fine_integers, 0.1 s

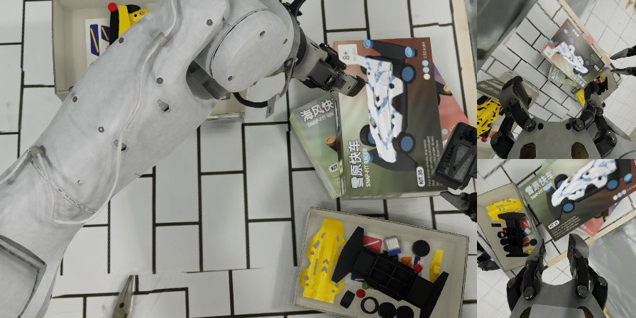R 362 -262 120, 29 46 -84, 87 -50 2, 43. L 505 -87 202, 21 -49 -85, -73 -66 20, 110. Camera 213 25 940, 22 -1 -97, -4 -100 0
36175,-26164,11955,-24006,-14011,-7329,4329,50465,-8700,20155,24889,-10275,5541,11025

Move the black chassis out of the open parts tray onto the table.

33324,-24254,11333,-24866,-14545,-5869,6177,51991,-5368,21236,24284,-12448,5869,11014
